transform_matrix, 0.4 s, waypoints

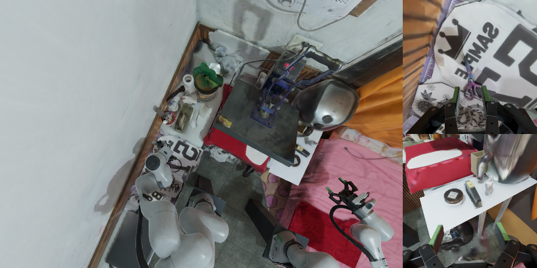R 477 -329 139, 43 78 -46, 87 -49 -1, 91. L 177 660 76, -5 3 -100, 50 -87 -5, 43. Camera 377 489 1319, 3 2 -100, 41 -91 0
right matrix: 0.230 0.874 0.428 0.477 0.403 -0.486 0.776 -0.329 0.886 -0.006 -0.464 0.139; gripper: 0.091
left matrix: 0.866 0.497 -0.050 0.177 0.499 -0.866 0.029 0.660 -0.029 -0.050 -0.998 0.076; gripper: 0.043

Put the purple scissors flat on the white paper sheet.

right matrix: 0.230 0.875 0.426 0.477 0.404 -0.485 0.776 -0.329 0.885 -0.006 -0.465 0.139
left matrix: 0.744 0.667 0.027 0.184 0.667 -0.745 0.025 0.670 0.036 -0.001 -0.999 0.049; gripper: 0.042
